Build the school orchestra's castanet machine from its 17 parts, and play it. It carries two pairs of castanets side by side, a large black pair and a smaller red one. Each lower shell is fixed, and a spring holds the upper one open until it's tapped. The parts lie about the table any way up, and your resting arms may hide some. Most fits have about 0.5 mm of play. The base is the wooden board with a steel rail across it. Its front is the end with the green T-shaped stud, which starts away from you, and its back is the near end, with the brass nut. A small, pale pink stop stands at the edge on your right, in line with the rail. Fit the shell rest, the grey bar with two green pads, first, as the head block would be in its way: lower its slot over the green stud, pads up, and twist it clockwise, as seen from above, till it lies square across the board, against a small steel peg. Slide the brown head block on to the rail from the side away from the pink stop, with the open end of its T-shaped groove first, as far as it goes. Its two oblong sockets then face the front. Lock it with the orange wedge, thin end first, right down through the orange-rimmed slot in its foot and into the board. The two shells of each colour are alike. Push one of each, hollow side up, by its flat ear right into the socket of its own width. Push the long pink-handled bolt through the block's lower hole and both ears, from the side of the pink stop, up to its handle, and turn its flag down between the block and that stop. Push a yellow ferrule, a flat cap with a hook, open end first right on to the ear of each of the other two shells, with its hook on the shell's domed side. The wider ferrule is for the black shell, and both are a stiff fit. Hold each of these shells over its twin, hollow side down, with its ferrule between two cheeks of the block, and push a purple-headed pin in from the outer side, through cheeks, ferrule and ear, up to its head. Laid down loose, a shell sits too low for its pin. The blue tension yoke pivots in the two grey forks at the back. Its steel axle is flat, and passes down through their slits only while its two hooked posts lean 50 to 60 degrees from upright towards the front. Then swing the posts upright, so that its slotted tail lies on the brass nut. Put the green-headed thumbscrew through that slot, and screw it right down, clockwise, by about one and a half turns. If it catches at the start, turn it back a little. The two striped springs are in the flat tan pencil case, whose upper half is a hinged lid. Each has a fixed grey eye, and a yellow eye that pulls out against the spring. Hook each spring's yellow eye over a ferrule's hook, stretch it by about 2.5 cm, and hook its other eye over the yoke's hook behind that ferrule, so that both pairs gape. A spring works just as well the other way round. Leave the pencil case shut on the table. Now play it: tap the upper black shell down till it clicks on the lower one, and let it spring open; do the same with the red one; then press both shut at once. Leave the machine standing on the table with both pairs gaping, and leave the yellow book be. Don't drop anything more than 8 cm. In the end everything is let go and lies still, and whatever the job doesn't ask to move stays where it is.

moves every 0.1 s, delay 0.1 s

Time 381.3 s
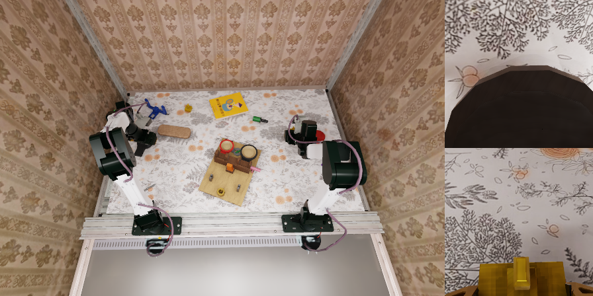C560 R578727401494563578600502506041 L400725394509598517597495476080

R484484477488505498490 L539476505508494493490
R478480472486505497490 L546475503508494492490
R484480478489505497490 L539477504508495492490
R488482476489506495490 L539477503508494492490
R487485472488507493490 L540477503507494491490
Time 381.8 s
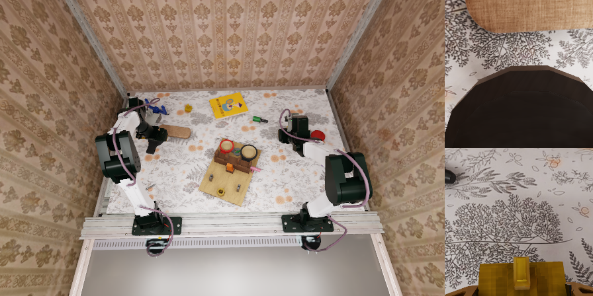C560 R569719395497572570600500505041 L414721395513597521597491480080

R483482467487507491490 L545475503507494491490
R487482474490506492490 L540477503507496491490
R491480474492506490490 L540476502507495491490
R491481471493507488490 L540476502507494490490
R488478467493506486490 L545475502506494489490
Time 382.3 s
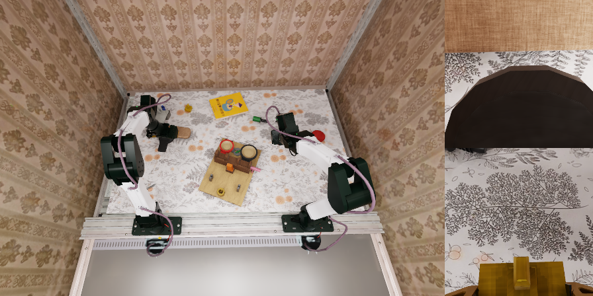C560 R559713387506580560600491503041 L428717395518596523598485484080

R491480473495505488490 L539476502506496490490
R495478474498506487490 L539476503506495490490
R495478472499506485490 L540473504506495489490
R491475470500505483490 L546469505507495488490
R494478476501504486490 L540469506508496489490
